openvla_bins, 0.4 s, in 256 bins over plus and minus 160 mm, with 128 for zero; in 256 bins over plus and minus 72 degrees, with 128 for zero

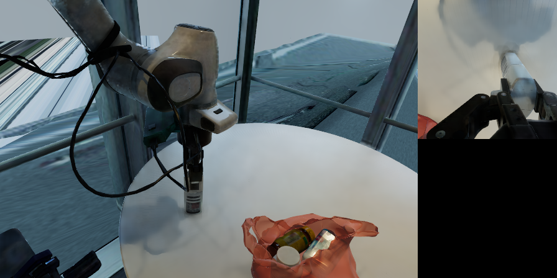R -36 99 670, -4 86 52, -12 -52 85, 28. Camera 532, 4 -86 -52

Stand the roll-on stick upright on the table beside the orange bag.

128 128 128 128 128 128 0
